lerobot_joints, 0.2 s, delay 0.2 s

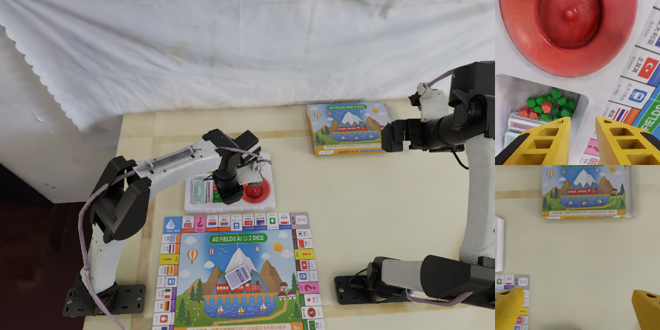R joints -13 76 97 -84 -6 -11, 268 -395 320, 47 0 -88, 0 -100 -1, 94. L joints -50 125 101 -66 2 21, 269 24 68, -1 -3 -100, -94 -33 2, 20. Camera -116 -10 874, 51 -2 -86, -4 -100 0
{"right_j1.pos": -13.1, "right_j2.pos": 75.6, "right_j3.pos": 96.8, "right_j4.pos": -84.1, "right_j5.pos": -5.8, "right_j6.pos": -11.1, "right_grip.pos": 100, "left_j1.pos": -50.3, "left_j2.pos": 124.5, "left_j3.pos": 101.1, "left_j4.pos": -65.7, "left_j5.pos": 1.8, "left_j6.pos": 20.6, "left_grip.pos": 21}

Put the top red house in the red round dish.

{"right_j1.pos": -13.1, "right_j2.pos": 75.6, "right_j3.pos": 96.8, "right_j4.pos": -84.1, "right_j5.pos": -5.8, "right_j6.pos": -11.1, "right_grip.pos": 100, "left_j1.pos": -45.6, "left_j2.pos": 127.9, "left_j3.pos": 105.7, "left_j4.pos": -68.4, "left_j5.pos": 1.5, "left_j6.pos": 8.2, "left_grip.pos": 21}
